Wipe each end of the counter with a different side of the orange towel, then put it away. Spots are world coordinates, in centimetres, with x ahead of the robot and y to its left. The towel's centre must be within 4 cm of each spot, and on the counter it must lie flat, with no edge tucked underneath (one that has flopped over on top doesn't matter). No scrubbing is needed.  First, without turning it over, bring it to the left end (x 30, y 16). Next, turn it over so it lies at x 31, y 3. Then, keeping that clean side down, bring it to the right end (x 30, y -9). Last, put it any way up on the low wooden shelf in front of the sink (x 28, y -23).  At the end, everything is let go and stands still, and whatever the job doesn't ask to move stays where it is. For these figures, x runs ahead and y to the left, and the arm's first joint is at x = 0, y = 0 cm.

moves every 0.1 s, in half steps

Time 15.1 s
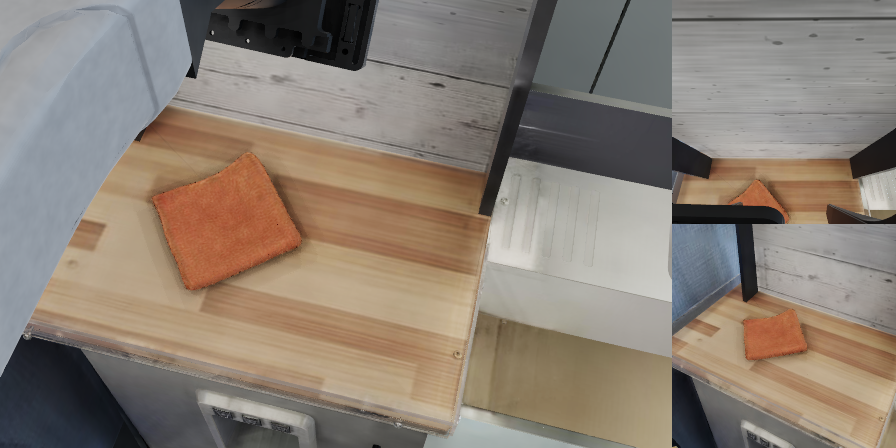C558 R493598342520565573596502472073

R492524500496490501500
R484550498491478502500
R475580493483468502493
R467612485474460503493
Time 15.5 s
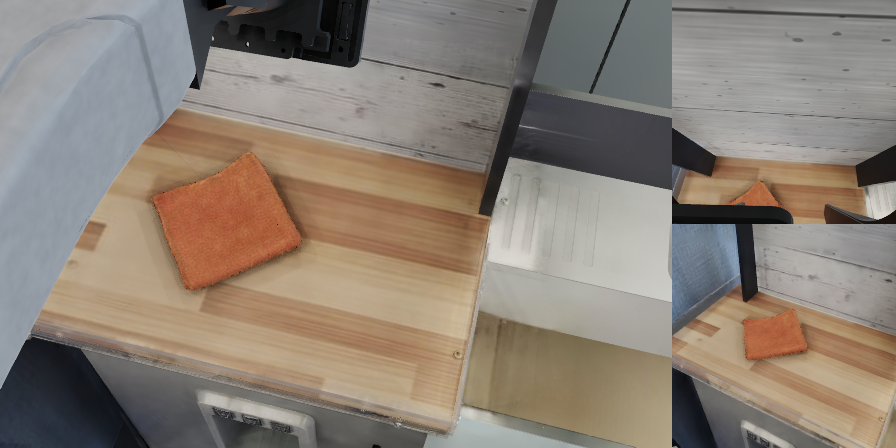C558 R492601343514565575598501481066

R471604484474466503500
R470606488474462503500
R468614487474460503500
R471608486474466503500
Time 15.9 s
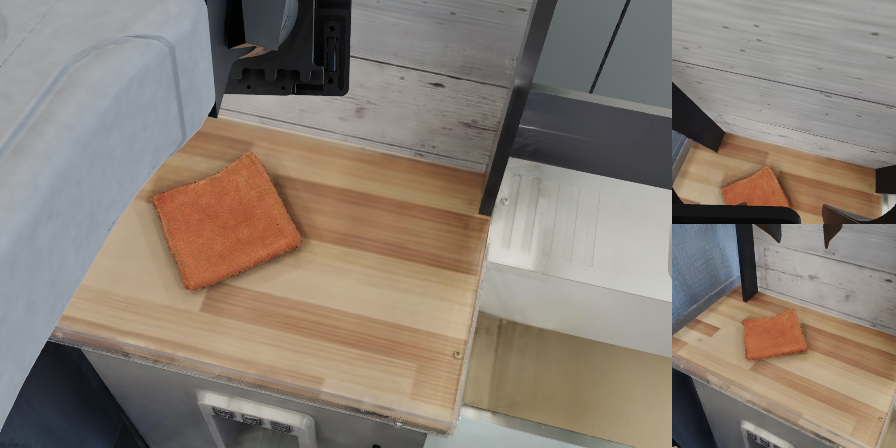C558 R488611343502570571600500497065

R468614481472464503492
R467616483473460501492
R468606481475464501500
R465610478473462499500
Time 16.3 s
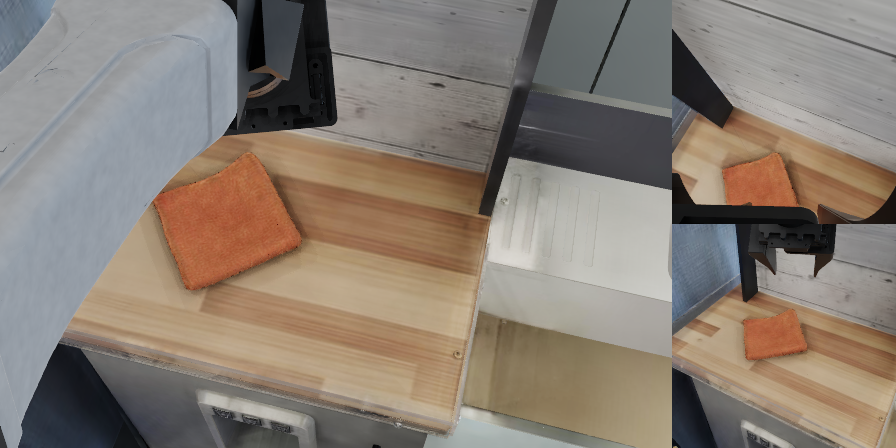C558 R485622342492576565599499513057

R465602478475464499500
R467600478475464499500
R474584474479474501500
R476576475482476499492
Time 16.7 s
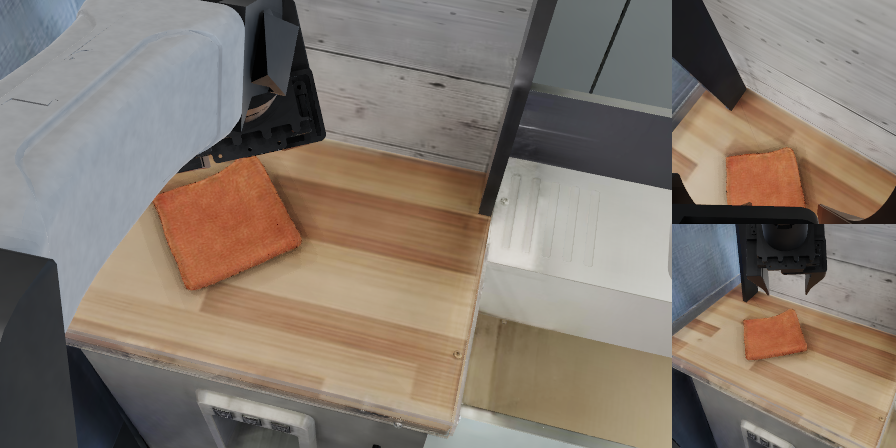C558 R483631342485580559596498526055

R476570475482478499492
R476574475481480501500
R479574471481482501500
R481568472481484501500
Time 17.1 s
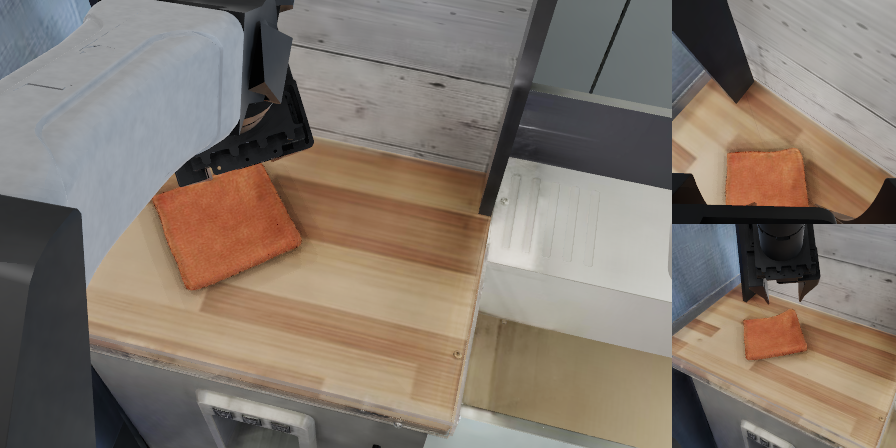C558 R481635342483581556594497533049

R481562472481486501500
R478560473483486502500
R481560472483486502500
R481560470482486503500
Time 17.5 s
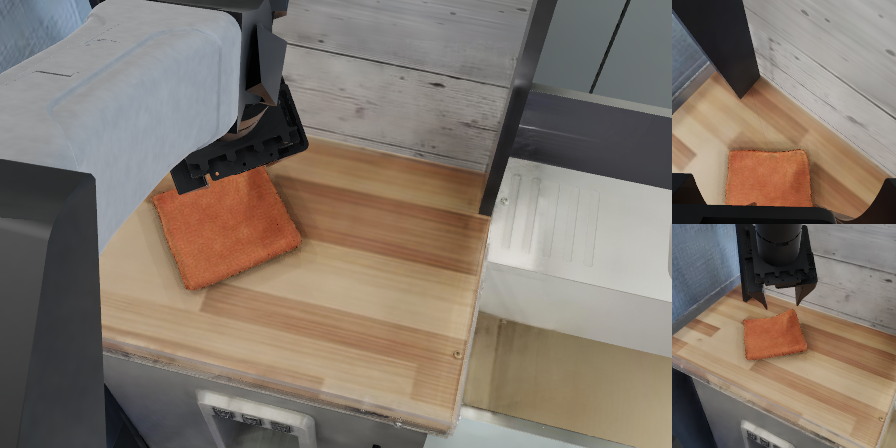C558 R480638342481582553592497538049

R483556471482490503500
R485550471484492504500
R485546471486494505500
R485544471486494505500
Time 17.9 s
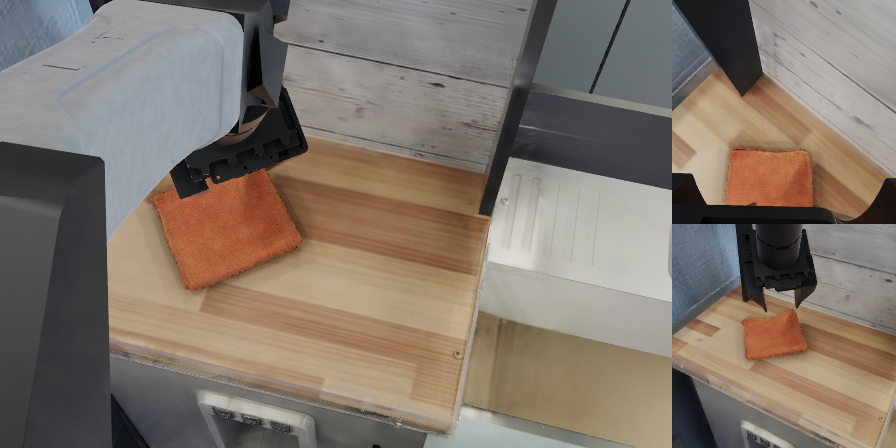C558 R480639342480583552592497540049

R486544469484494504500
R488544470484494504500
R488536476487496503500
R492522483493498502500
